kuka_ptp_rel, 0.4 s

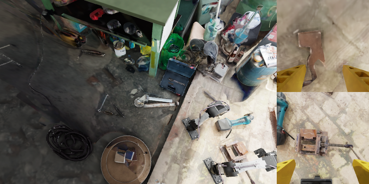R joints -12 77 97 -85 -5 -12, 271 -242 374, 44 0 -90, 3 -100 1, 94. L joints 3 107 47 -26 -17 -83, 285 269 28, 5 30 -95, 100 -6 3, 59. Camera -633 -22 1775, 17 41 -90, 93 -38 0

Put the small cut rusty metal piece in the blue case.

L: PTP_REL {A1 -0.20, A2 0.33, A3 0.16, A4 -0.18, A5 -0.27, A6 -0.46}
L: GRIP(59.8)
